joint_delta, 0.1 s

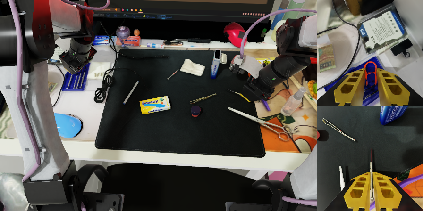R joints -7 108 62 -38 -23 -66, 344 -198 18, 14 37 -92, 87 -48 -6, 5. L joints 7 124 81 -28 -27 -51, 445 351 13, 23 49 -84, 89 -45 -2, 22. Camera -81 3 544, 57 8 -81, 8 -100 -4

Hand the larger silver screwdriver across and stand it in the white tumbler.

R501459519471500501495 L500484533460495502496
